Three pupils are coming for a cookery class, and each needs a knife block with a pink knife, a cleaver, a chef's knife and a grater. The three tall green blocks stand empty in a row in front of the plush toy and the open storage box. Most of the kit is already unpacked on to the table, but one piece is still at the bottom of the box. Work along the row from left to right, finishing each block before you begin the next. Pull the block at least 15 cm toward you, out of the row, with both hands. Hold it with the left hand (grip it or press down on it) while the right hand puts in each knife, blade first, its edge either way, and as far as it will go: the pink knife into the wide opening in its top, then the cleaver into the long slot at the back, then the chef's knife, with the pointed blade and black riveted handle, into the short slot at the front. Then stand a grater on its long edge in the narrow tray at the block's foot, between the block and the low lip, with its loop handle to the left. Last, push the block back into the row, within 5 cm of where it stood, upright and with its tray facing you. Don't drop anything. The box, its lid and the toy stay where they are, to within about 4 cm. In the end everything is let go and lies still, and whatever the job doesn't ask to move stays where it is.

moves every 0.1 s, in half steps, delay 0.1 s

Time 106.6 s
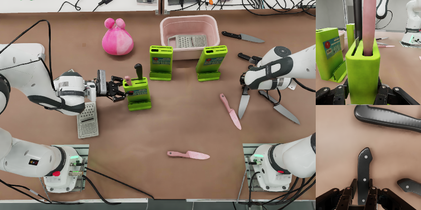C571 R627757361500600498594500466027e628595299 L464725346592535516517500401049e386594289

hold
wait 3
R500494500
R500486502
R496462502502500500490
R491436505506498497490
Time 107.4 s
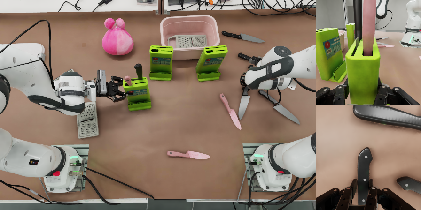C571 R627756360499600496594500466027e629594297 L464725346592535516517500401049e386594289

R469404508516496496490
R446380505522496495490
R411368495530494494490
R390366488534492496490
R375374481536492496490
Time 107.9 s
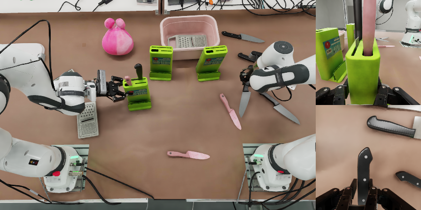C571 R617737361505599509596498471027e634588280 L464725346592535516517500401049e386594289

R369382480536492498490
R365390483536492498490
R363396485536492496490
R361400487538492495490
R361402487538492495490
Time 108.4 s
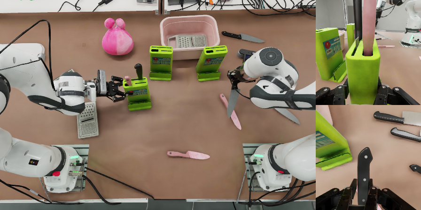C571 R592720356507596529597500477027e638585262 L464725346592535516517500401049e386594289

R360400491538492497490
R358398493540492497490
R354396496540492497490
R348396493542492499490
R346396491542490501490
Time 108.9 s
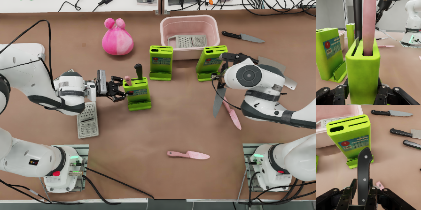C571 R571706353509588547598500482027e637586253 L464725346592535516517500401049e386594289

R343396487542490501490
R343396485543490503490
R380420493531492504490
R378424491531492504490e478498521
R370422492533490504490e470498534
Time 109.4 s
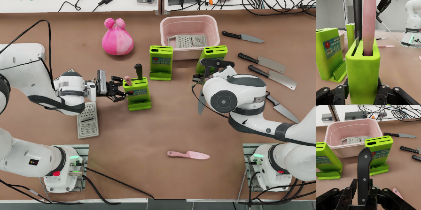C571 R550689349508574567599500488027e633586249 L464725346592535516517500401049e386594289

R349416485537490505490
R367442482525490507490
R358442479525490507490
R351438482527488507490
R334426478535488508490
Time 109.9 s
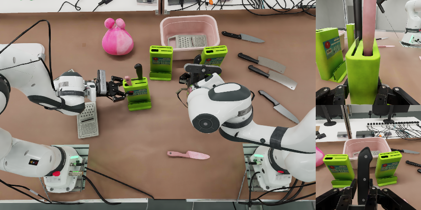C571 R534677346506560580600500493027e629586252 L464725346592535516517500401049e386594289

R360448479525490509490
R354448476526488511490
R348444477528486511490
R333430472536484512490
R360452475524488511490
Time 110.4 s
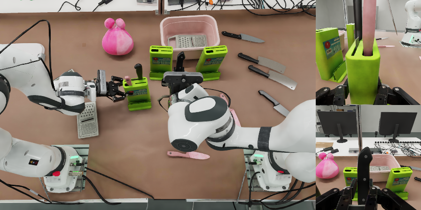C571 R515664342501540592600499499027e621587260 L464725346592535516517500401049e386594289

R355454472526488513490
R350450474530486512490
R341442471540484513490
R339446466542482513490
R356470474536484512490
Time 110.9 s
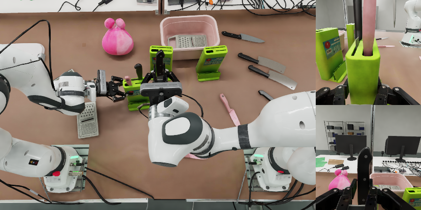C571 R495650338494515599600499507027e610591271 L464725346592535516517500401049e386594289

R377492485528486511490
R401506496520488512490
R420516504511490511490
R434520506507492511490
R442520503503492512490
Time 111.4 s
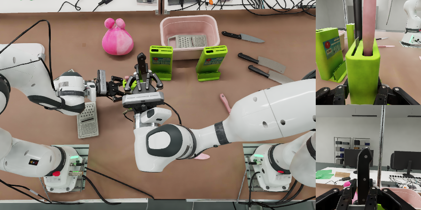C571 R483649338489500599599497511027e598598279 L464725346592535516517500401049e386594289

R446518501503492512490
R449518498503492512490
R451520498501494510490
R451522498501494510490
R451522498499494510490
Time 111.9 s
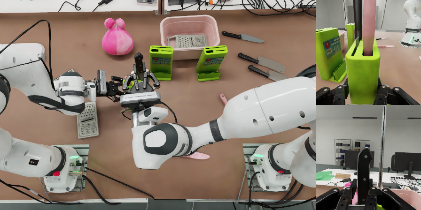C571 R481651339489499599599497511027e596600281 L464725346592535516517500401049e386594289

R455518496499492510490
R457514495499492510490
R459510493501492512490
R459508491501492512490
R461508491501492510490
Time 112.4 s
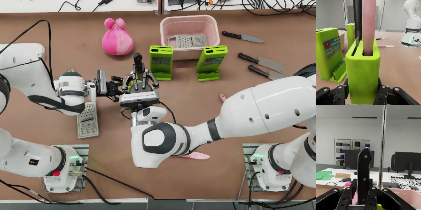C571 R480652340489498599599498511027e594601281 L464725346592535516517500401049e386594289

R461510491499492510490
R465512492499494508490
R473510497499496506490
R484506500
R494500503
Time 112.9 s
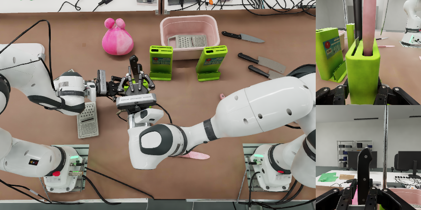C571 R475654338486498599599502514027e592603282 L464725346592535516517500401049e386594289

R502496502
R504494500
R504496498
R504496498
R504496498
R504496498
R504496498
R504496498
R504496498
R504496498
R504496498
